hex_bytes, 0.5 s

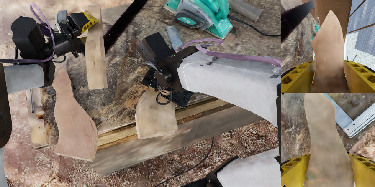R 88 541 318, 11 91 40, 87 10 -48, 85. L -129 449 463, 83 0 55, 0 -100 1, 62. Camera 595, 1 87 48, 100 -1 0

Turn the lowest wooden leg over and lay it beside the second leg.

896807787AFA6ED99B87B7F087977B88682184CC67
